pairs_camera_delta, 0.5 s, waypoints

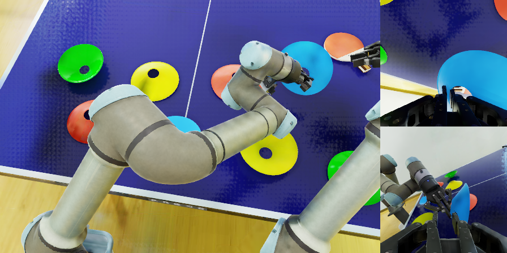R 504 -202 971, -93 19 30, 14 -58 80, 31. L 390 -157 1057, 72 10 68, -36 -79 50, 8. Camera 1023, -3 -47 -88

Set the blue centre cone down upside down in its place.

R: position x=+1 y=+0 z=+0 rotation rx=+0.0 ry=+0.0 rz=+0.1 grip=-1 | L: position x=+13 y=+0 z=+12 rotation rx=-13.8 ry=-6.2 rz=-17.0 grip=-8
